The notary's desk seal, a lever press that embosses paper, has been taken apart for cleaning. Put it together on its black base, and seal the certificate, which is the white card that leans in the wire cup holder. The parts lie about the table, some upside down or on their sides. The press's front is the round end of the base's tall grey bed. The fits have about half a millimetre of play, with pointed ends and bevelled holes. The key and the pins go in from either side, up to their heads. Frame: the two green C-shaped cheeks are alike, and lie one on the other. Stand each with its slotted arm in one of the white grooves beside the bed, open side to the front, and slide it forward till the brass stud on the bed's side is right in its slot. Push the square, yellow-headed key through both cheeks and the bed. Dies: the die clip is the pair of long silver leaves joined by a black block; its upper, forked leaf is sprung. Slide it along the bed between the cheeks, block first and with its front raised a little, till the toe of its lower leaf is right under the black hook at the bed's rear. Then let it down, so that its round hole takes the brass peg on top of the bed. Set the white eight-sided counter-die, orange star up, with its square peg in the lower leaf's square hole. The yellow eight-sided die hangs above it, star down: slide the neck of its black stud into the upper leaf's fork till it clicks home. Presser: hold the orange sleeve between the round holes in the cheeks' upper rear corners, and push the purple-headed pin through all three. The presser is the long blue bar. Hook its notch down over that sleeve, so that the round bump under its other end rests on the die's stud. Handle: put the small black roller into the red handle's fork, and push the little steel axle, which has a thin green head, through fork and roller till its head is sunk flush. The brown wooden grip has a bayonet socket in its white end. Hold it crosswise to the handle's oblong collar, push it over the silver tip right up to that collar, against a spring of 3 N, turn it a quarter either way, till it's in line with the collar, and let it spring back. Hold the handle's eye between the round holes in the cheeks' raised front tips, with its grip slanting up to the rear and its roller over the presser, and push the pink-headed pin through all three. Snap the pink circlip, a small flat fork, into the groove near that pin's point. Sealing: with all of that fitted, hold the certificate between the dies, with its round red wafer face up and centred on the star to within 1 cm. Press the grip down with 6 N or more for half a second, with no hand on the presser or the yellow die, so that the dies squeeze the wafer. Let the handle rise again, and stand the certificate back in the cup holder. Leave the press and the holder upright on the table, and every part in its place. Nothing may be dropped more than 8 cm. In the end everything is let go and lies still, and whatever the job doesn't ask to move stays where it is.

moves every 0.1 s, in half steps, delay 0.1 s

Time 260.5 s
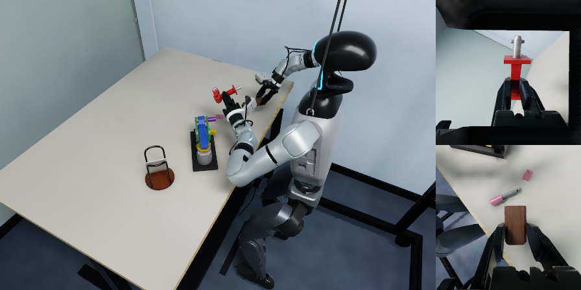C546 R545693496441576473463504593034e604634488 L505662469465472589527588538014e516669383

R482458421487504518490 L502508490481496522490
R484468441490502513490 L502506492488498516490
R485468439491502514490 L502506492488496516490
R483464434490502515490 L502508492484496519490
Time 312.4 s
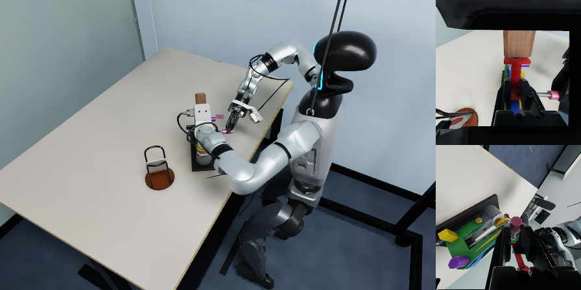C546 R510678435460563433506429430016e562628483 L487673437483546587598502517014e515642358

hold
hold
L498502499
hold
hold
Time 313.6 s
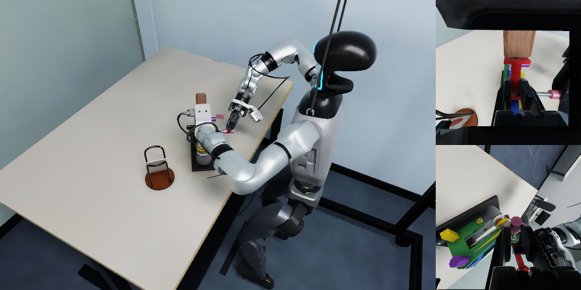C546 R511677436463564432506429430016e562628483 L487673437484546588599502517014e515642358

R494494495467500495490
R494496495470500497490
R491496496480498499490
R491496496487498500490
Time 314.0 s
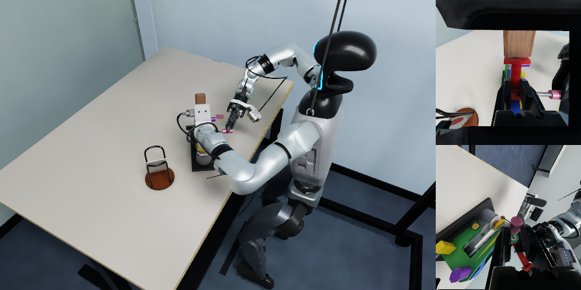C546 R510677435464552422503417444016e561631483 L486673437483546587598503518014e515642358

R490498498497500501490
R488498497504500502490
R500500500500500500490
hold
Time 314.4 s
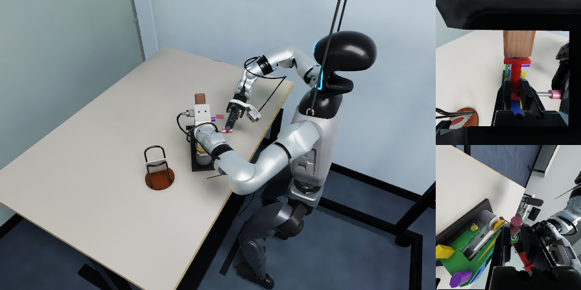C546 R510677435466549420503416447016e560632483 L486673437483546587598503518014e515642358

hold
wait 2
R503500499
R506500501
R504500502
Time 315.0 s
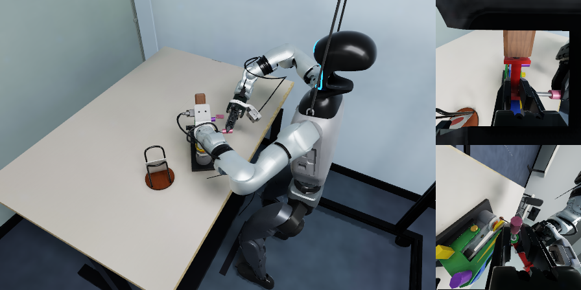C546 R510677435465549420503415447016e561632483 L487673437483546587598503518014e515642358

hold
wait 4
L498502499
hold
hold
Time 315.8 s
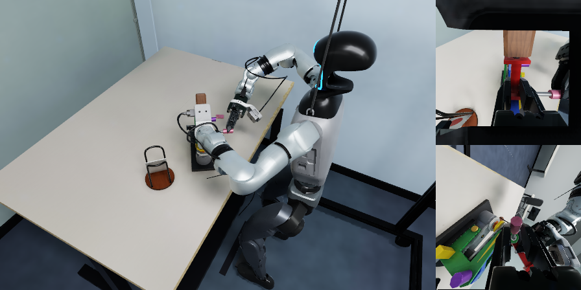C546 R511677435465549420503415447016e561632483 L487673437484546588599502517014e515642358

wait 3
R502498496
R503498495
R499498497487500498490
R495496497475498497490
R495494497468498498490
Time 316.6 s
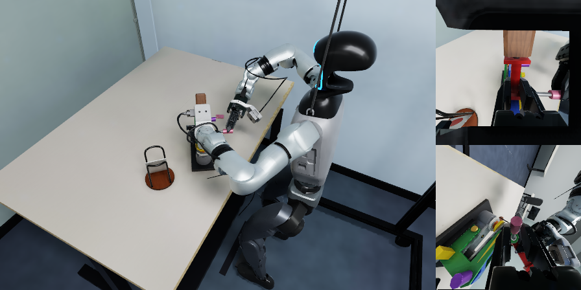C546 R510677435465546419502413450016e561633483 L487673437483545588598503517014e515642358

R495496497470498497490
R495496496479498499490
R493496497485498499490
R493498497496500500490
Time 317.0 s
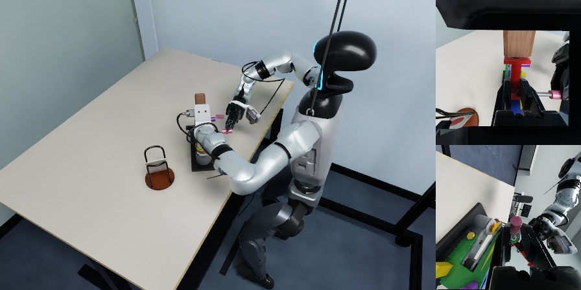C546 R510677435466534412501407464016e560637483 L486673437483545587598503518014e515642358

R491498496504500502490
R489498495514500502490
R500500500500500500490
R500500500500500500490
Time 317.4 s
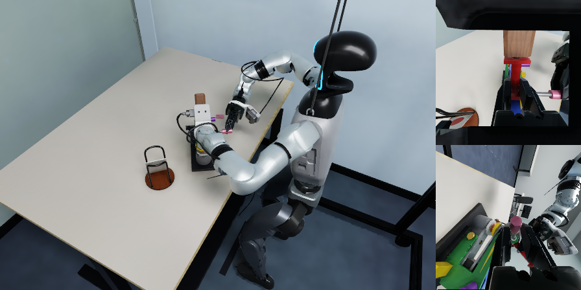C546 R510677435468535412501407463016e559637483 L486673437483545587598503518014e515642358

hold
hold
hold
hold
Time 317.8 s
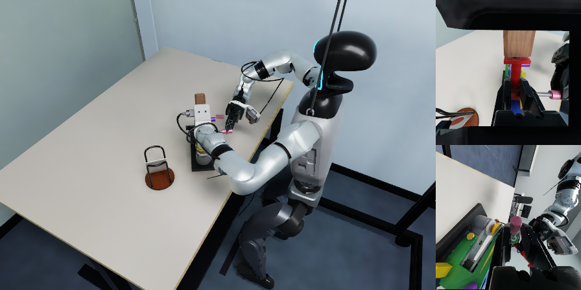C546 R510677435467534412501407464016e559637483 L486673437483545587598503518014e515642358

hold
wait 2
R503500499
R507500499
R507500499
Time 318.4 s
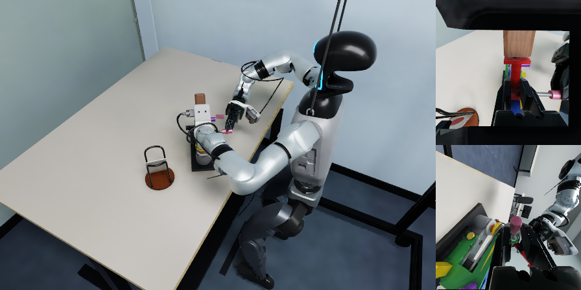C546 R510678435467535412501407463016e559637483 L486673437483545587598503518014e515642358

R504500502
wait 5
L498502499
L498504499
L498504499
L498504499
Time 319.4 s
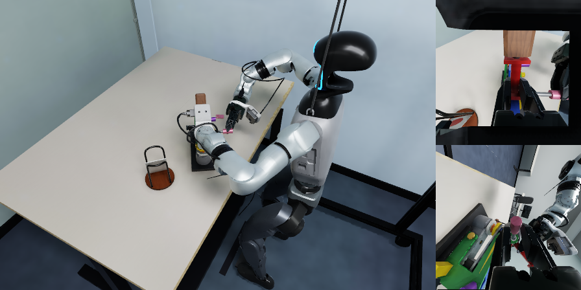C546 R510678435467535412501407463016e560637483 L487673437483545588598503517014e515642358

L498504499
L498504499
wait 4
R501500498
R502498496502498501490
R499498497489498499490
R495498496475498497490 L498504499
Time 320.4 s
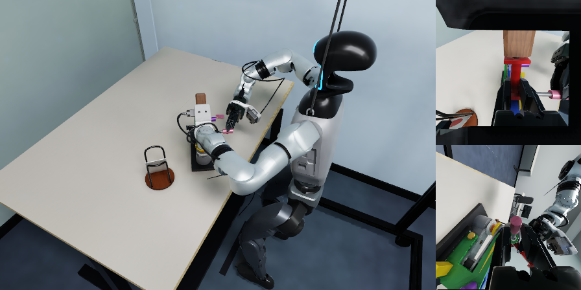C546 R510678435467535412501407463016e560637483 L487673437484545588599502517014e515642358

R494496495468498498490
R494496495471498500490 L498504499
R494496495480498499490 L500504500
R494498495485498499490 L500504500
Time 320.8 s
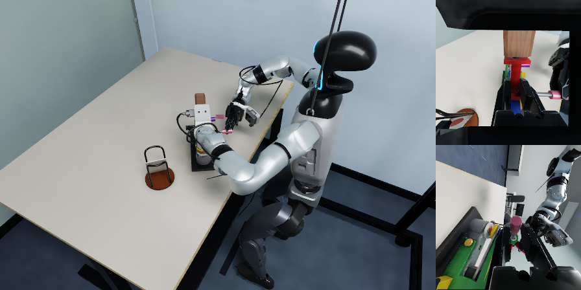C546 R510678435468520407499402479016e558642482 L486673437483545588598503518014e515642358

R492498494496498500490 L500504500
R489498495504500502490 L501504498
R487500494516500503490 L500504500
R500500500500500500490
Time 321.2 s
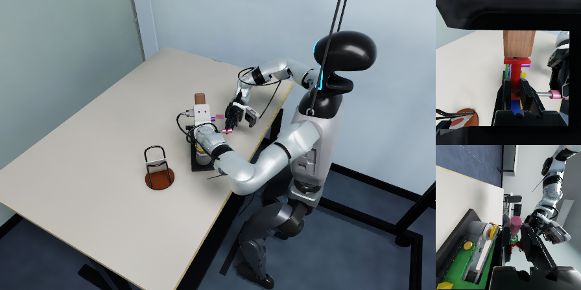C546 R510678435469517406498402483016e557643481 L486673437483545588598503518014e515642358

R500500500500500500490 L502504501
L503504499
L503504499
L503504499
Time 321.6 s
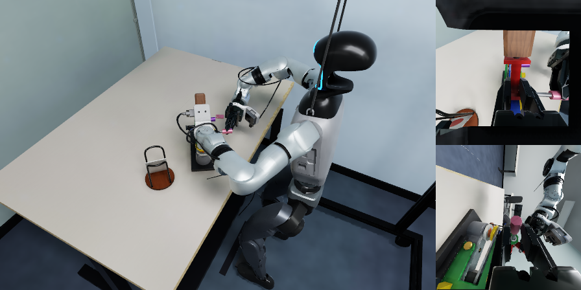C546 R510678435469517406498402482016e557643481 L486673437483545588598503518014e515642358

L501504498
L503504499
L501504498
L501504498
L501504498
R500500500510502502490 L501504498
R500500500518502504490 L501504498
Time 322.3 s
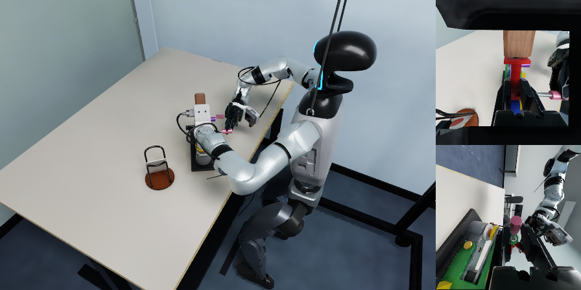C546 R510678435469519407499402481016e557642481 L486673437483545588598503518014e515642358

R500502500522504504490 L502504501
R502500501521506503490 L500504500
R503500499521506503490 L501504498
R502500501522506504490 L503504499
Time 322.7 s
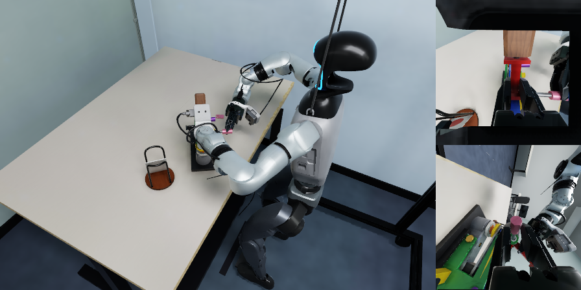C546 R510678435468531411501406467016e559638483 L486673437483545588598503517014e515642358

R502498501522506506490 L501504498
R502498501520506505490 L499504497
R502498501520506505490 L498504499
R500498500522506504490 L496504498
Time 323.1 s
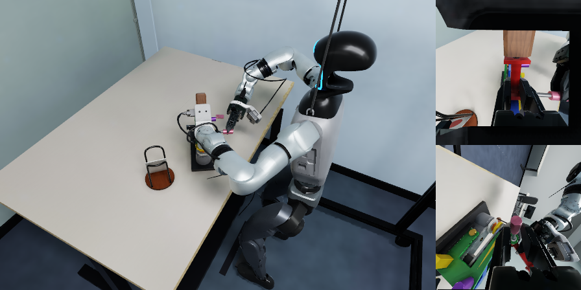C546 R511678435465543417503412453016e561635484 L487673437484545588599502517014e515642358

R502498501522504504490 L497506496
R502498501522504506490 L497504496
R502496501520504505490 L497504496
R503496499520506505490 L497506496
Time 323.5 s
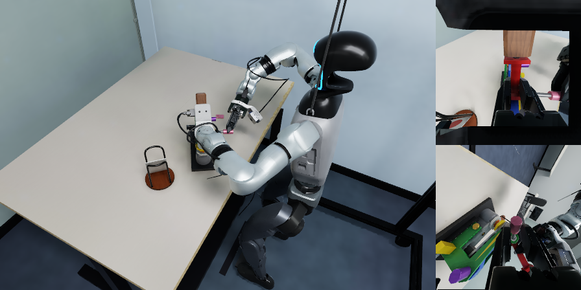C546 R511678435462554425505420440016e562631484 L487673438484545588599502516014e515642358

R503496499520506505490 L497504496
R504498500522504506490 L497504496
R510498498513502502490 L497504496
R516498499 L497504496
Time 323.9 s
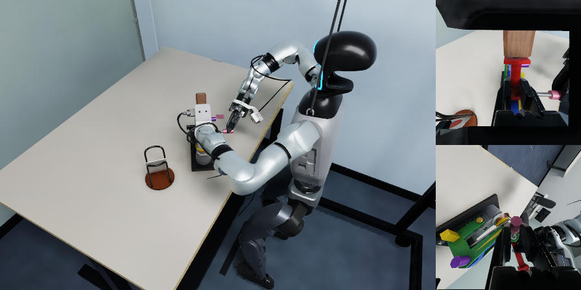C546 R511678436458562434506429429016e563628484 L487673437484545588599502516014e515642358

R516498499 L497504496
R521500499 L495504496
R523502498 L495504497
R524502496 L495506497
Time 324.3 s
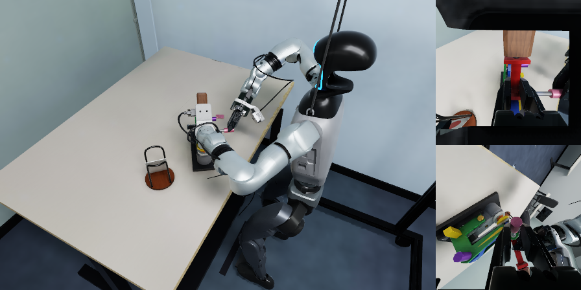C546 R512677436456563436505430429016e565627485 L488673438485545588599502516014e515642358

R524504496 L495504497
R523506498 L495502497
R523506498 L496496498
R519506498 L496492500
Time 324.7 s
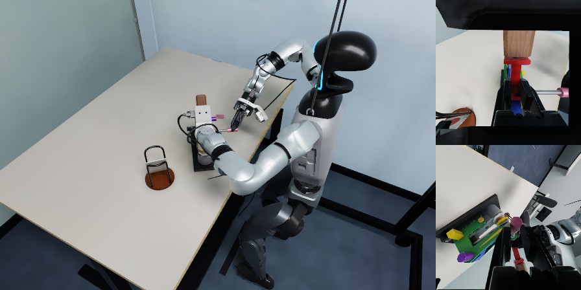C546 R515676436456562435505429429016e567627486 L487675437485546587599501517014e515643358

R519508498 L496492500
R521508499 L496494500
R524508500 L496494500
R520508501 L497494501
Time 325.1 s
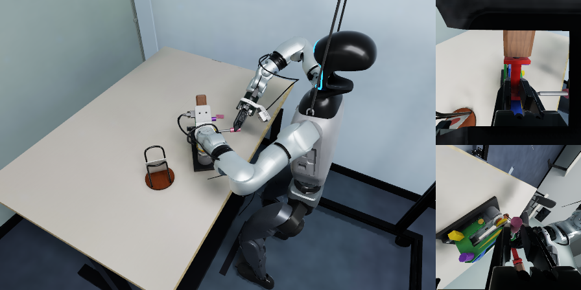C546 R517676436457562434505429430016e569627486 L487675437485546587599501517014e515643358

R509508500 L497494501
R496508498 L497494501
R494508499 L497496501
R496508498 L497496501
